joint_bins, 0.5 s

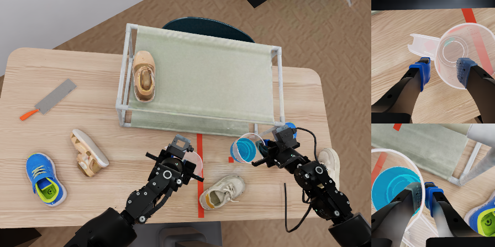R joints 6 51 -26 97 49 -1 -27, 300 -158 135, 57 31 -76, 36 -93 -10, 5. L joints -21 -43 52 103 -48 19 50, 252 94 111, 35 -24 -91, -43 -90 7, 33. Camera 155 199 864, 27 -17 -95, -2 -99 17

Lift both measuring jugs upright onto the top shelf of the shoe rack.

128 129 129 130 129 127 126 0 154 117 117 144 124 147 104 88
